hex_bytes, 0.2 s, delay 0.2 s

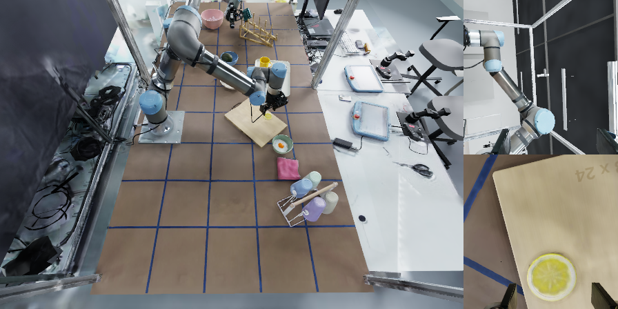R 236 953 836, 0 100 0, -86 0 -51, 75. L 10 714 1464, 9 -42 -90, -4 -91 42, 84. Camera 1010, 0 87 49, 100 -1 0

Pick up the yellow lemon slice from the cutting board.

7FE801830800800800272800800800800800800097
